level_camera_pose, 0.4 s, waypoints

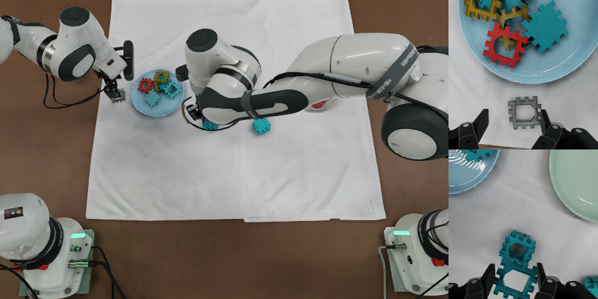R -59 943 462, -1 100 -2, 89 1 45, 56. L -383 986 594, -2 100 3, 7 3 -100, 69. Camera 1031, -2 94 34, 100 2 0
R485736365499600498589501545056 L404746398498600503507503400069

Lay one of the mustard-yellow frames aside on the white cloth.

R484736366500600500589500545030 L422736411481597515450504413069
